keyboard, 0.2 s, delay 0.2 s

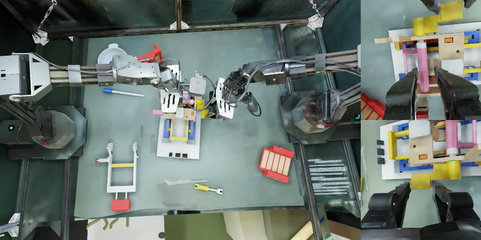R 88 761 226, -38 88 -27, 10 33 94, 30. L -6 750 275, 33 94 3, -9 7 -99, 24. Camera 861, -1 97 26, 100 1 0

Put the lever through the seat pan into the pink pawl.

R> f4 s1
